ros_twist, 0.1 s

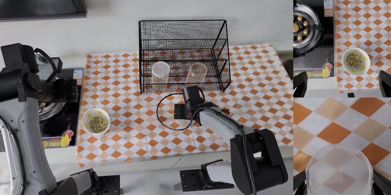R 292 -188 30, 41 -2 -91, -11 -99 -2, 81. L 272 280 302, 45 1 -89, 0 -100 -1, 98. Camera -46 19 827, 47 -3 -88, -7 -100 0

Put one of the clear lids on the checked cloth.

right_twist: {linear: {x: -0.007, y: 0.000, z: -0.027}, angular: {x: -0.02, y: 0.04, z: 0.00}}
right_gripper: {position: 0.041}
left_twist: {linear: {x: 0.000, y: 0.000, z: 0.000}, angular: {x: 0.00, y: 0.00, z: 0.00}}
left_gripper: {position: 0.098}
